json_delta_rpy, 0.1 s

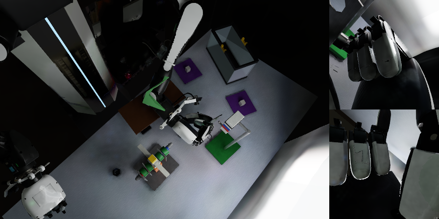R 326 -344 129, 0 10 -99, -100 4 1, 45, tips 39 103 69, 40 33 75, 23 74 8, 39 72 -5, 53 72 -17. L 477 232 113, 28 70 -65, 93 -37 0, 1, tips 32 -87 67, 31 -58 69, 19 -74 9, 32 -73 -5, 47 -73 -20. Camera 541 -50 857, -27 23 -93, 65 76 0

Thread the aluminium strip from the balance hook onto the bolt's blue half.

{"right": {"grip": 0.53}, "left": {"position": {"x": -0.8, "y": -0.5, "z": -0.3}, "rotation": {"roll": -0.3, "pitch": 0.3, "yaw": -0.1}, "grip": 0.00}}
